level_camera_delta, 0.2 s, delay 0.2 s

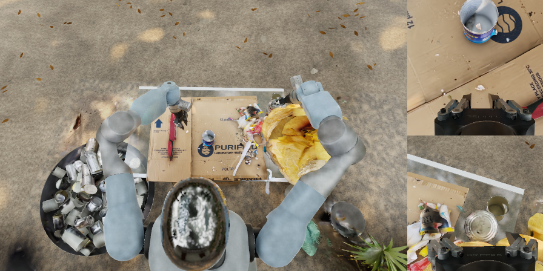R 380 1092 719, -14 90 41, 95 0 32, 90. L -130 1184 626, 14 99 -7, -44 0 -90, 31. Camera 1692, -2 90 44, 100 2 0

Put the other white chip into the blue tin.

R500500500500500500501 L509530496499502501501
